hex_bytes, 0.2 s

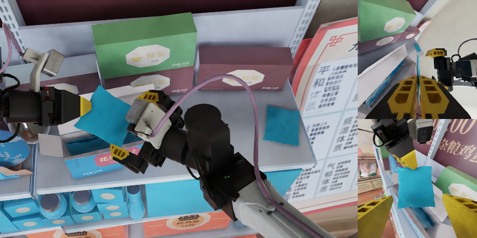R -67 632 358, -83 24 50, 44 -26 86, 94. L -151 610 383, 87 40 29, 49 -72 -48, 4. Camera 856, 3 86 51, 100 -4 0

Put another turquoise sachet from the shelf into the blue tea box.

7BB8747407737B486F00181380D7E88577DC89BFFF
